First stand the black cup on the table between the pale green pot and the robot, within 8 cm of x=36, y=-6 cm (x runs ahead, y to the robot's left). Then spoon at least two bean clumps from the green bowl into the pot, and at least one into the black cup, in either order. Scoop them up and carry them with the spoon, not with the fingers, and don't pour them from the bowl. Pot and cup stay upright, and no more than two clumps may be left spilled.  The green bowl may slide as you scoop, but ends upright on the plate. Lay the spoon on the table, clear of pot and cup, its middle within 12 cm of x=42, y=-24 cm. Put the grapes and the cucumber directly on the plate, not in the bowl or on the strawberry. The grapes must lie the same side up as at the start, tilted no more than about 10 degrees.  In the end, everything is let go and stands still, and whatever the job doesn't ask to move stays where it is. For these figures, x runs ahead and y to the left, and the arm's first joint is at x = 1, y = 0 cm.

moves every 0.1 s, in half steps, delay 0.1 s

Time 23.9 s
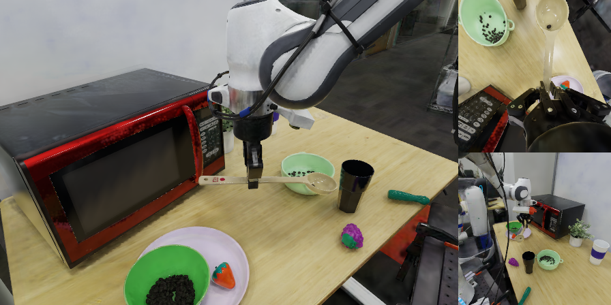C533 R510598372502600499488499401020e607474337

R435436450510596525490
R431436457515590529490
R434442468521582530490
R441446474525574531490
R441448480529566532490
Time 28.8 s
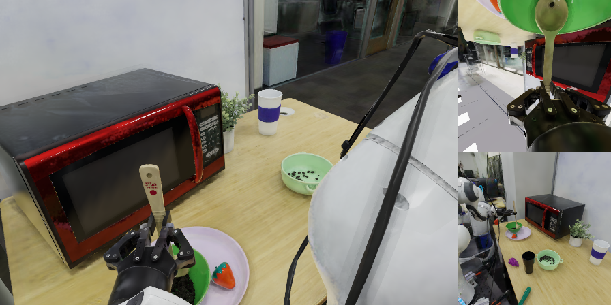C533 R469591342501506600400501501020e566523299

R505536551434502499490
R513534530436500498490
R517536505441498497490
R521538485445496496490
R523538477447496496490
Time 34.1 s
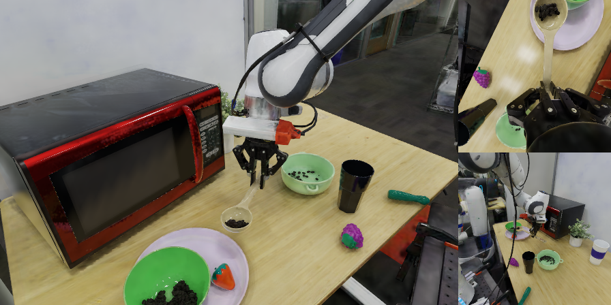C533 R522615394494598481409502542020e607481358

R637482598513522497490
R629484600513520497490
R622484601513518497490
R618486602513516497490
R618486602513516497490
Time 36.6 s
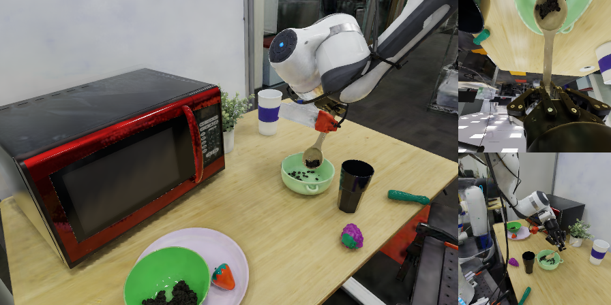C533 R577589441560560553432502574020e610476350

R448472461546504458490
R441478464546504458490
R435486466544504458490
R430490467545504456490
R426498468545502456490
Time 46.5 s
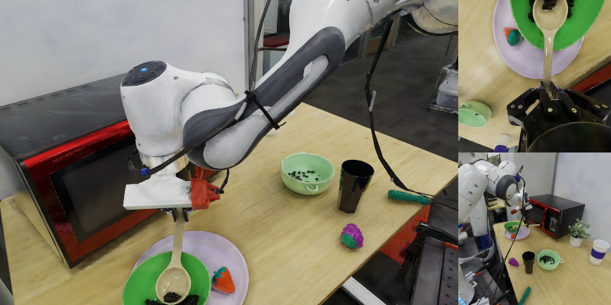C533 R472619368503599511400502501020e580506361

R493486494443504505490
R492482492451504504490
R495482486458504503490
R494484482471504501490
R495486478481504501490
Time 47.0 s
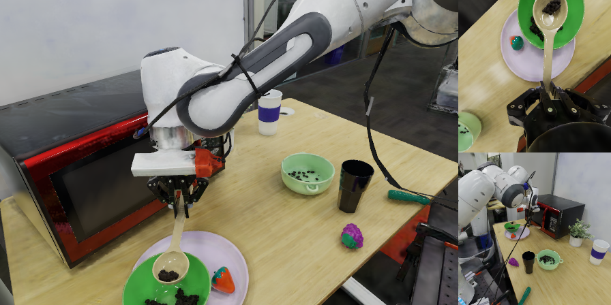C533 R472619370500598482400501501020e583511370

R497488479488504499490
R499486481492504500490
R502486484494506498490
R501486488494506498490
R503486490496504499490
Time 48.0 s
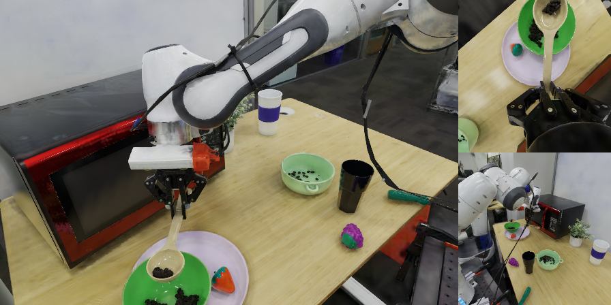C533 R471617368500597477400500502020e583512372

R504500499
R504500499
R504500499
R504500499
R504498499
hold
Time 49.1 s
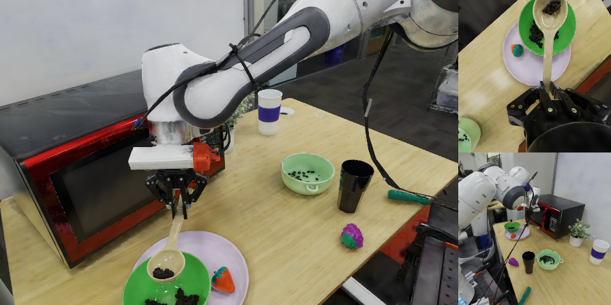C533 R472617367500597478400501503020e584511372

R499504502
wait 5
R522490510500506500490
R549482519502512501490
R589466530502520501490
R624452539502524501490
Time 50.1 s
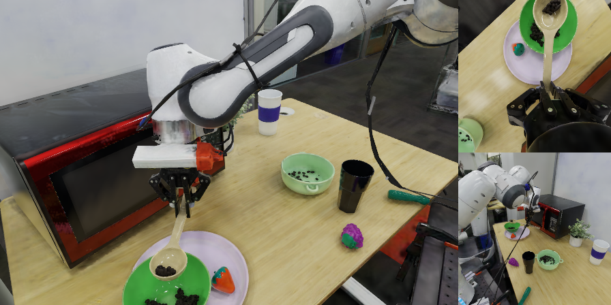C533 R475616370499598478400501507020e588507372

R649442539504526499490
R661440539507528498490
R666442536509528496490
R665446533509526496490
R663450535511524497490
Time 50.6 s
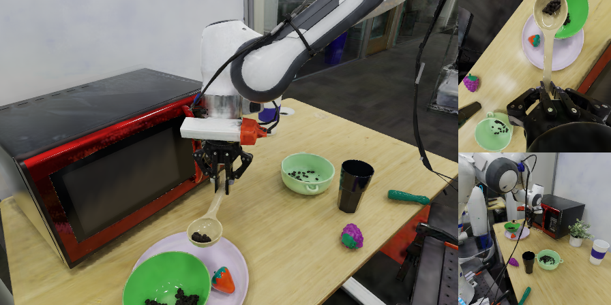C533 R501607380496598479403501526020e606489368

R660454536513522497490
R657458542513520497490
R656460545515516498490
R652464551516514496490
R649466554518512496490
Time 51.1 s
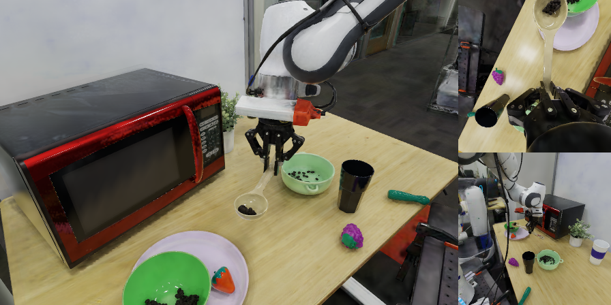C533 R530602389495598483409502542020e620474351

R645468555518510494490
R640470558518510494490
R637470559518510494490
R635472559518508494490
R634474556516508496490
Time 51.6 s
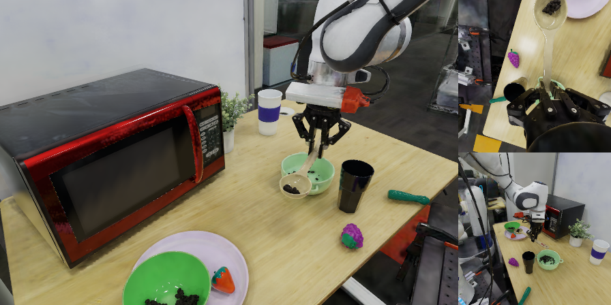C533 R558599402497600492416502554020e623468331

R630474555514508495490
R628476555512508495490
R624478554512508495490
R618476554512506493490
R614474555513504491490
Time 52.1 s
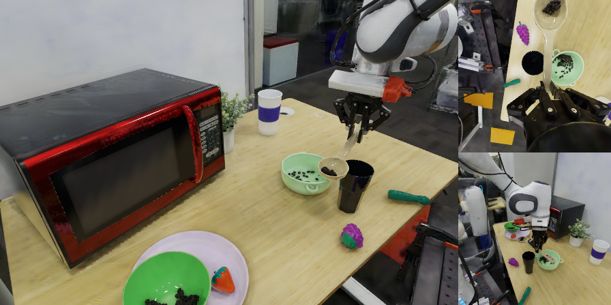C533 R583596412500600499422501563020e624468320

R595470554516500486490
R581466553519498482490
R559458549525494476490
R547450548528492472490
R532442542534494466490
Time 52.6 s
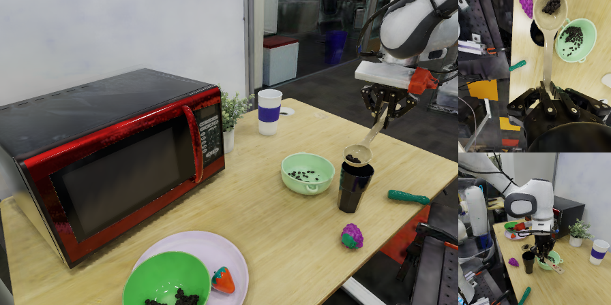C533 R601591422507599510426499568020e623469314

R523438537537494462490
R506434516542494457490
R494432500545494456490
R482432483547496455490
R478430475548496453490
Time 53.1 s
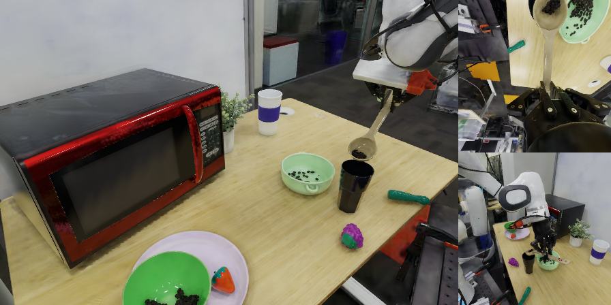C533 R604580425528590534426498567020e616475299

R473430468550496451490
R470430463548496451490
R466432456549498449490
R459432450549498449490
R452436446549498449490
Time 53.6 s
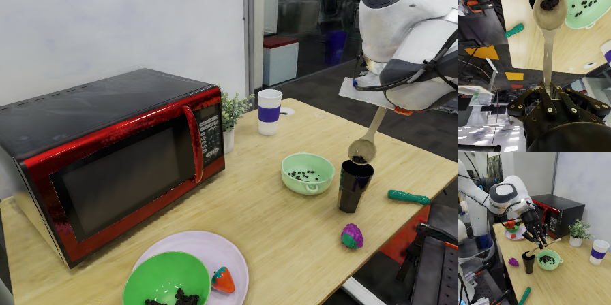C533 R599571418548567556426497567020e609490277

R446438444548498451490
R439442442548498451490
R429444440548498451490
R422452436546498450490
R414458434546496450490
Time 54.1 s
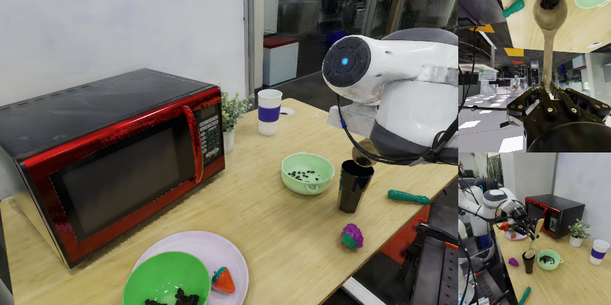C533 R593563408563535569427496568020e606510261

R411468431546496450490
R407474430544496450490
R415482438538498456490
R422488450531498463490
R438490469519498474490
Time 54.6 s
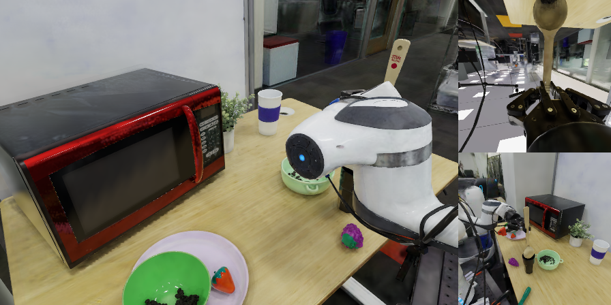C533 R584560397568500574426496568020e605527253

R449494482509498482490
R455498490504498486490
R459502491499498489490
R459504489499496489490
R460506487497496489490
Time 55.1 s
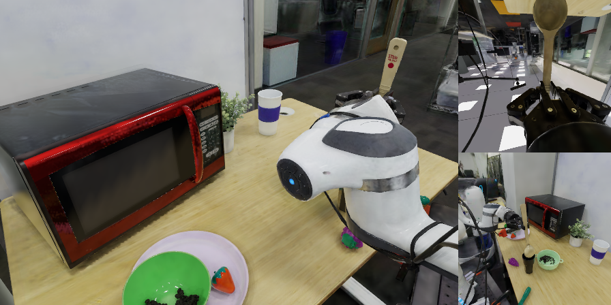C533 R582558396568494573427495568020e604533252

R464508488496498493490
R473508491495498495490
R486508496
R498506499
R504504501
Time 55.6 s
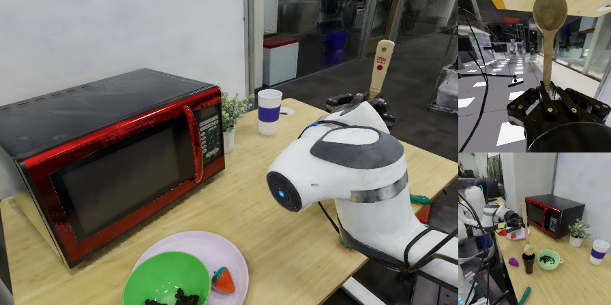C533 R577559395566491574425498566020e603533253

R504502499
hold
hold
hold
R502496501
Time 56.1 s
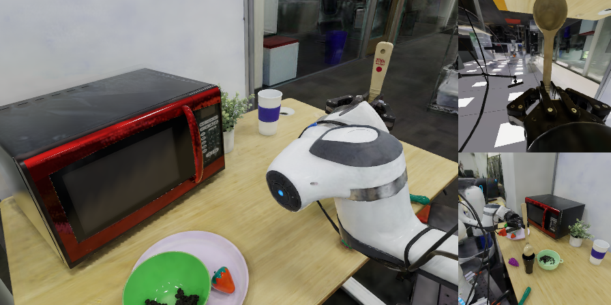C533 R577560394567492574426500567020e604530253

R502496501
R521480522489494511490
R541462542475488522490
R565464575457480536490
R585480593445476545490
R597520609435474549490
R598554615429476548490
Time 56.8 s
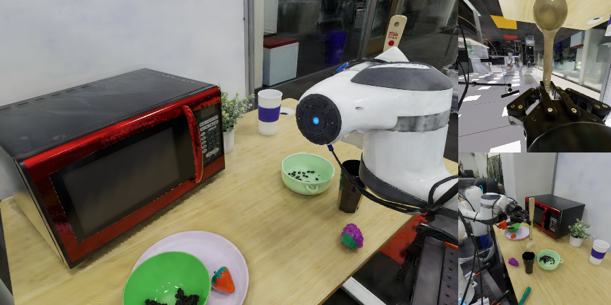C533 R588550408559520578420498560020e608517257

R590588619428476547490
R580604620428478547490
R565620621428478547490
R553628620426480546490
R536642615424480546490
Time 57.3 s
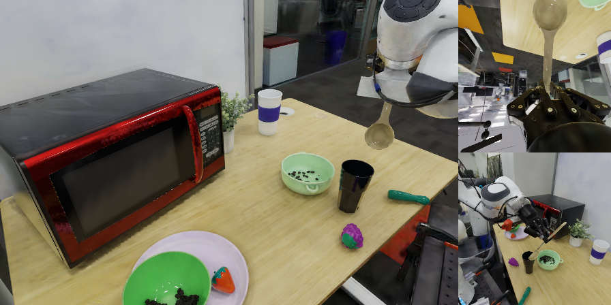C533 R607564429539565565413502550020e612488281

R520652611424480546490
R499666605424482544490
R488676600424482544490
R473686586427484541490
R465692571428484539490
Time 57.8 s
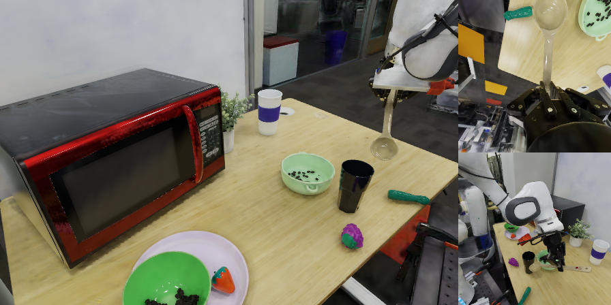C533 R615593444516594529408504539020e626470329

R454688556433486536490
R450682547436488533490
R453654537450492526490
R456626532464494519490
R462590527480498513490
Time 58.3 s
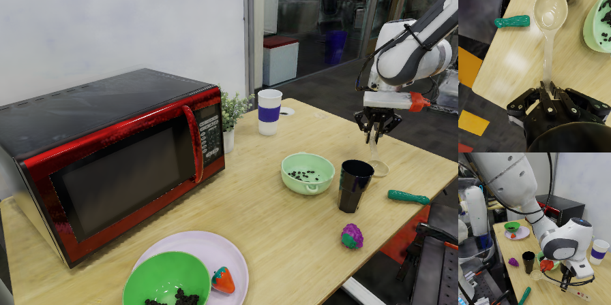C533 R612626448498600492405501531020e643480369

R470560521490498506490
R476532519
R481518516
R483502516
R486494515
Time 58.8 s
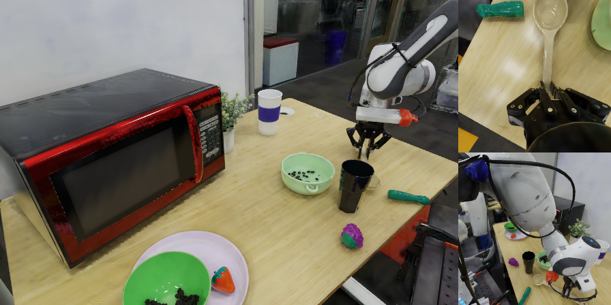C533 R609637449496599486404500529020e647490381

R486488515
R488486513
R488486513
R486486513
R489486511
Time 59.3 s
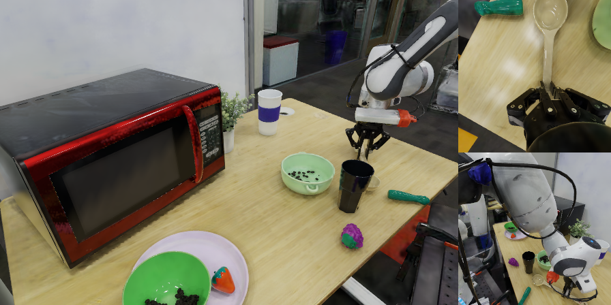C533 R609637450496599486404500529020e646490382

R492488506
R498492501
R502494499
R503494497
R503496497
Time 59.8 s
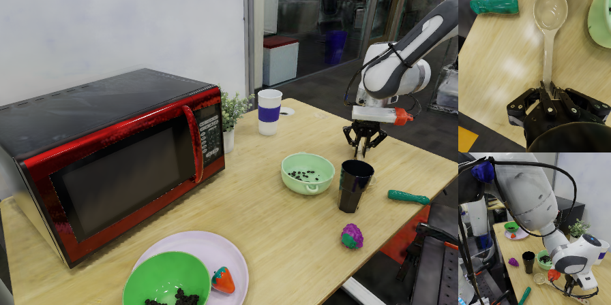C533 R608636452496599487405500530020e645490382

R502496494
R500498494
R500500492
R500500492
R500500494
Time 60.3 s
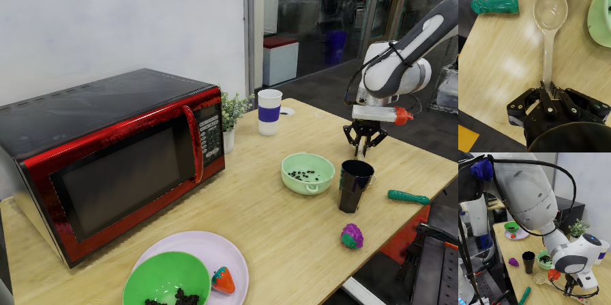C533 R608636451496599488405500530020e645490381

hold
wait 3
R500508500
R500518500
R499522502
R497522503
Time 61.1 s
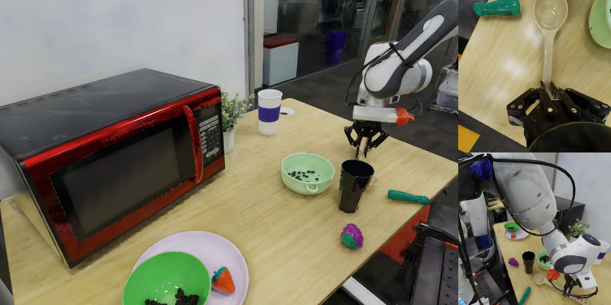C533 R608636450497599487405501530020e645489381

R495520505501500502521
R492518506501500502521
R492518508501500502521
R492516508501500502519
R494516509501500502510
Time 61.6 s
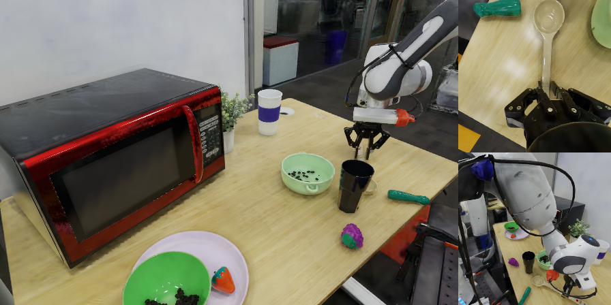C533 R609637450497599487405502530039e645490381

R494516509
R496514509
R496512507
R498506508
R500502508
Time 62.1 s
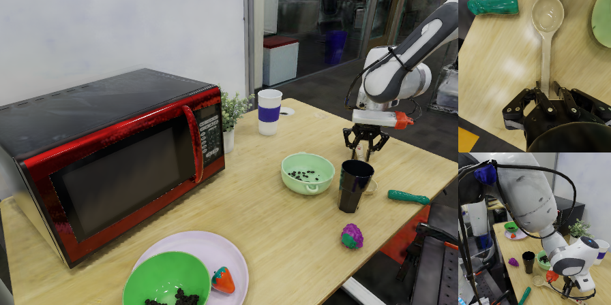C533 R608639450496599487405500531041e645491382

R500498508
R501498504
hold
R502458499
R501418498
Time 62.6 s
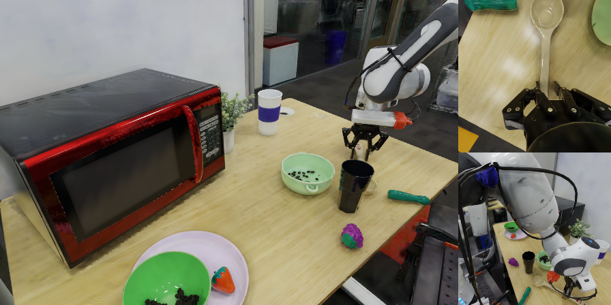C533 R608639451496599488405500530041e645490381

R502392492500482500500
R505376483500462500500
R510390461502444499512
R516412440502434499512
R517446436500450500510
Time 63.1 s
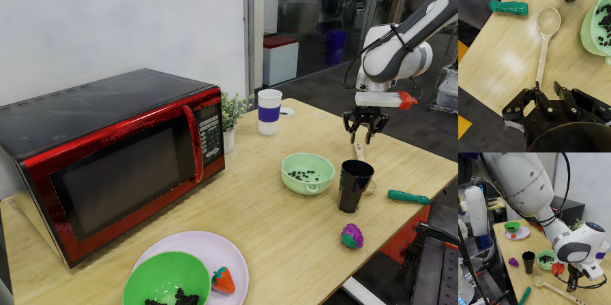C533 R606622453499600491400500509052e644484375

R519470445498468499500
R518484457496484501500
R513490468496492501500
R509490473497494503500
R507490475
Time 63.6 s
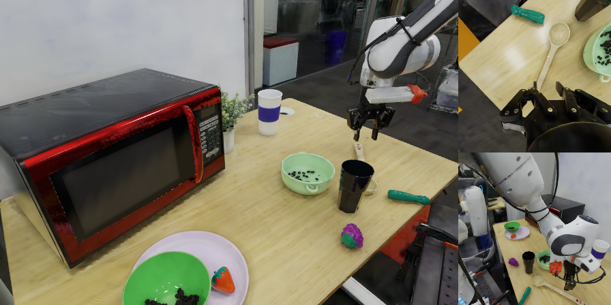C533 R608620449501600491400501497053e642480369

R508490479
R506490487
R502494492
hold
hold
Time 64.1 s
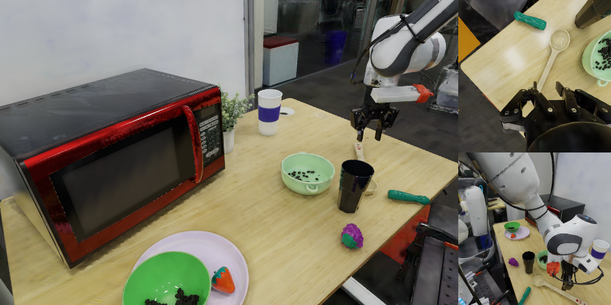C533 R609618446500600490400500495053e642478367

R499502504
R498502506
R498502506
R498502506
R498502506
R498502506
R498502506
R497502505
R497502505
R497502505
R497502503
R497504503
R498504501
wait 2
R501502498e498500501
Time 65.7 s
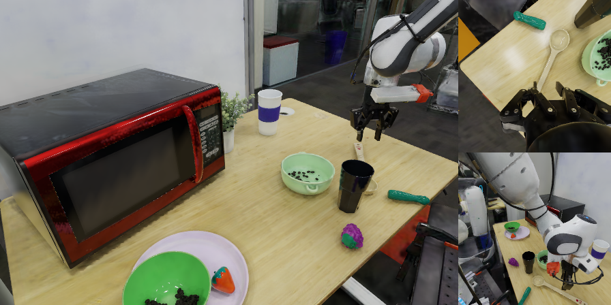C533 R608618446500600490400499495053e642478367

R503504490499492498500e493498496
R506508479499484498500e486494490
R508512463499472496500e478488482
R510516447499462496500e468482471
R516514432501454496500e464476457
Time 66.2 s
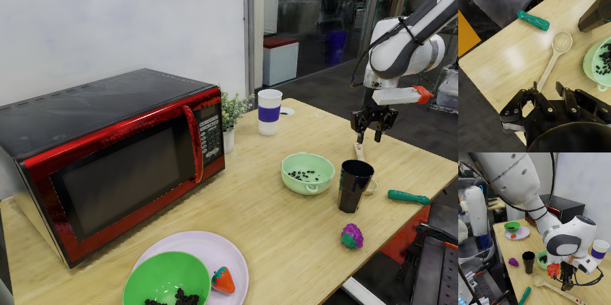C533 R609620445501599489401499487053e641478367

R523508421503448497500e460468442
R529500413503442497500e457462427
R533492407505436495500e460460417
R531488405507434498500e464458408
R530484402506432500500e472460402
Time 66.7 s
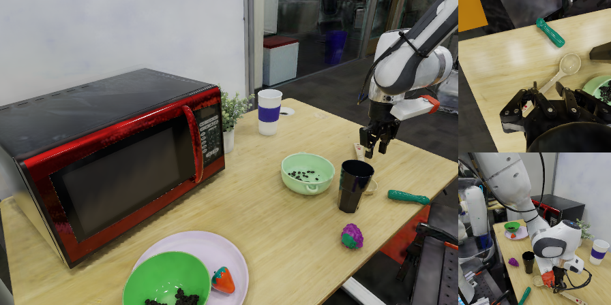C533 R612625432505599490413499450053e635475361

R528480402508432502500e481462400
R526480403507432504500e492464398
R521480404507434506500e502466399
R519480406507436506500e510470401
R515482411508440508500e516474407
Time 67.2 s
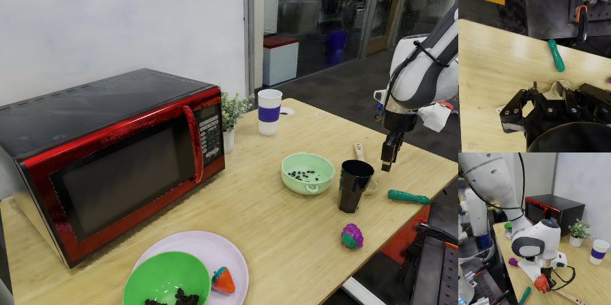C533 R615625419505600494438498421053e632471350

R510484416508446508500e523478413
R504484422508452508500e527480420
R500486430506460508500e529484429
R499486442506468508500e529488439
R499488456504478507500e524490450
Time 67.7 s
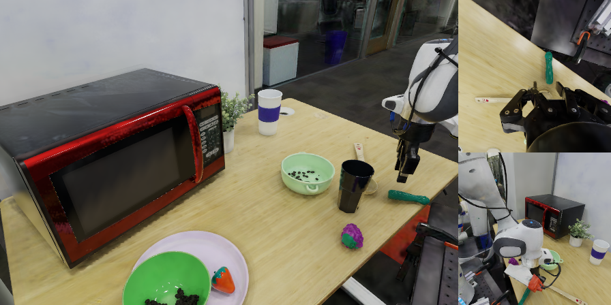C533 R616624407503600498466499406053e634468341

R500488469503486505500e518492461
R499490479503492505500
R500490485
R499492487
R499492487
